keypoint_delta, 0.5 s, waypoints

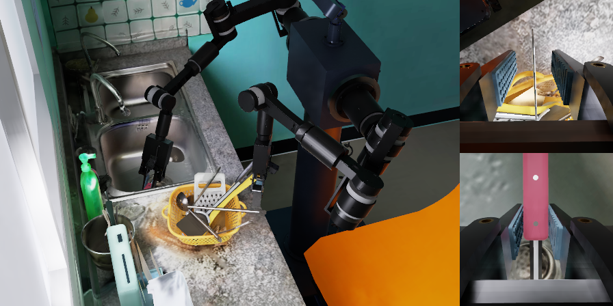R -304 1568 1603, -26 92 -28, -92 -14 38, 22. L 85 1295 1282, -6 98 -20, -20 -21 -96, 36. Camera 1439, 0 66 75, 100 0 0

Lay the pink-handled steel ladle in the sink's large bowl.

R500508500480497508521503491 L500500500501501504499499496
